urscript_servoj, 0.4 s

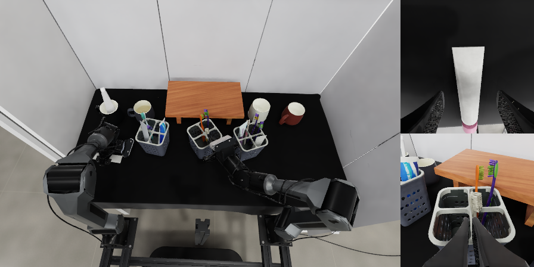R joints 55 81 -32 53 -34 -39, 290 -54 159, 83 44 -35, 47 -88 0, 3. L joints 0 94 -53 26 52 81, 285 386 40, 3 34 -94, -99 11 1, 63. Camera -95 10 883, 50 -2 -87, -1 -100 2
servoj([0.9530, 1.4173, -0.5582, 0.9321, -0.5896, -0.6773]) # right
rq_move(248) # right
servoj([0.0014, 1.6392, -0.9171, 0.4621, 0.9059, 1.4147]) # left
rq_move(93) # left

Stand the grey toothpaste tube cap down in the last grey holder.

servoj([0.9484, 1.4745, -0.5333, 0.8578, -0.6475, -0.5853]) # right
servoj([0.0007, 1.6876, -0.8799, 0.4963, 0.8242, 1.3590]) # left
rq_move(91) # left
